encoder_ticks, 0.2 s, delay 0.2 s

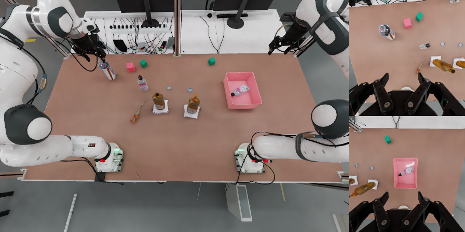R joints -3 -7 -1 -99 1 90 -6, 506 -560 471, -2 1 -100, 4 -100 -1, 89. L joints -2 -12 -5 -108 1 94 -2, 486 488 444, -1 3 -100, -7 -100 -3, 88. Camera -96 14 1051, 36 1 -93, 0 -100 -1
2009,1965,2033,920,2063,3074,1975,89,2029,1915,1993,825,2063,3119,2029,88

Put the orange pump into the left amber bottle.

2009,1965,2033,920,2063,3074,1975,89,2012,1826,1988,658,2042,3213,2053,88
